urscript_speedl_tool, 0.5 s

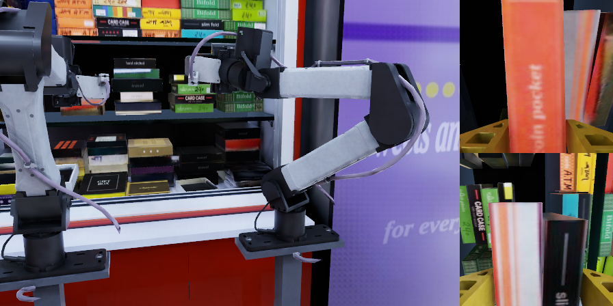R -37 -17 975, -42 -14 90, 5 -99 -13, 56. L -418 38 1036, -24 10 97, 1 99 -10, 36. Camera 354, 0 20 98, 100 0 0

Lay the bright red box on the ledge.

speedl(in_tool([0.000, 0.000, 0.000, 0.00, 0.00, 0.00]), a=5) # right
rq_move(140) # right
speedl(in_tool([-0.001, 0.000, -0.001, 0.00, 0.00, -0.01]), a=5) # left
rq_move(198) # left
